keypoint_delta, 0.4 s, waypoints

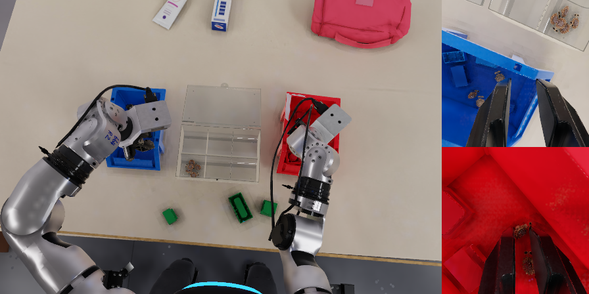R 217 750 252, 37 86 34, 67 0 -74, 13. L -146 668 224, 30 95 9, 31 -1 -95, 21. Camera 767, 0 95 30, 100 0 0

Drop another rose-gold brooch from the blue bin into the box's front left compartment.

R501502500503501492494501502 L471535509504498514499498503
